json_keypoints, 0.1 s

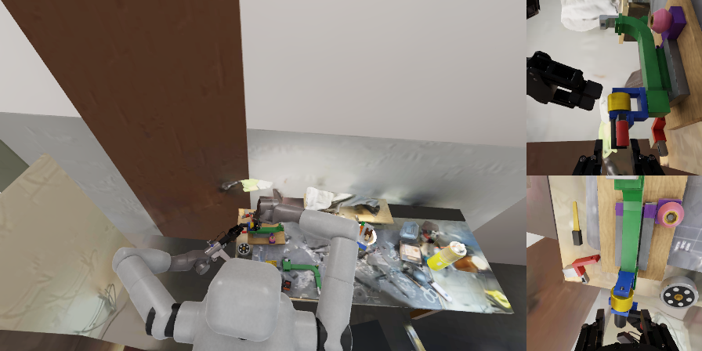R 481 32 142, 23 26 -94, -96 -9 -26, 43. L 470 98 105, 77 -64 -2, -3 0 -100, 31. Camera -102 -39 1193, 65 4 -76, 8 -100 2
{"right": {"points": [453.6, 0.7, 254.2, 511.2, 35.1, 149.8, 450.2, 29.3, 133.5]}, "left": {"points": [378.1, 175.3, 108.2, 469.1, 98.1, 79.8, 470.8, 98.2, 130.8]}}

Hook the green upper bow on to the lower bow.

{"right": {"points": [453.4, 0.9, 254.1, 511.3, 35.3, 149.7, 449.6, 29.4, 133.2]}, "left": {"points": [367.8, 185.2, 107.5, 458.8, 108.1, 78.9, 460.6, 108.0, 129.7]}}
